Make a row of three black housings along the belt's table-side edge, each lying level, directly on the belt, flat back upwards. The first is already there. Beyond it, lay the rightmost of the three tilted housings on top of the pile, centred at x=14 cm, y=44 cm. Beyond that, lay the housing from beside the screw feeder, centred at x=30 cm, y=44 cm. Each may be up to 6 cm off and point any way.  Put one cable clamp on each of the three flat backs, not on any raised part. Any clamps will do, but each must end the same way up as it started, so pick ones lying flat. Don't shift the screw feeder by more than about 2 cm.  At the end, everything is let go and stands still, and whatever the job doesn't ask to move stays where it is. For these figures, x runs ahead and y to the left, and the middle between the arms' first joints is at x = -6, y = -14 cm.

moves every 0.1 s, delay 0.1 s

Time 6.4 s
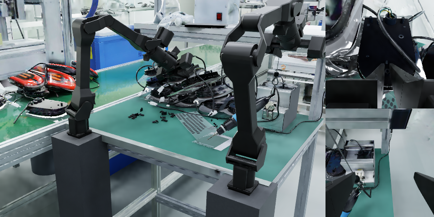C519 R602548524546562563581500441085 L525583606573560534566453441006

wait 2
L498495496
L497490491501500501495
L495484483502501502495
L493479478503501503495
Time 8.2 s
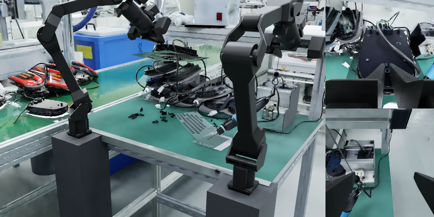C519 R602548524546562563581500441085 L495539576559567545571482432005

L461471529505489507495
L458478533504486507495
L456487535504484507495
L454491535503483506495
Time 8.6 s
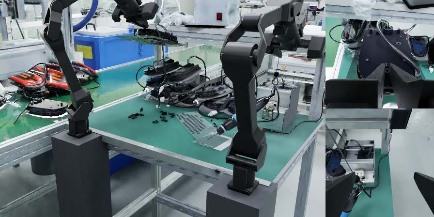C519 R602548524546562563581500441085 L478529588544568559584493446005

L452499532502482505495
L450503529502480504495
L450513525501480503495
L449517522501479502495
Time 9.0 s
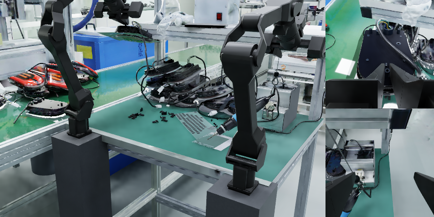C519 R602548524546562563581500441085 L457530600522569569596499470005

L449523520500479501495
L451525518500479500495
L453531516500480500495
L455534515500481500495
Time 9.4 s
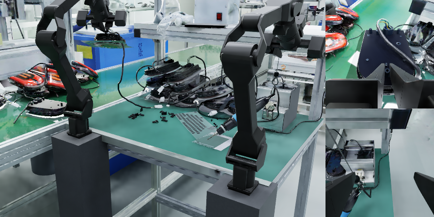C519 R602548524546562563581500441085 L436540607500568573600500500005

L459540515499482500495
L463543513500483500495
L469547511500484500495
L472550510500485500495
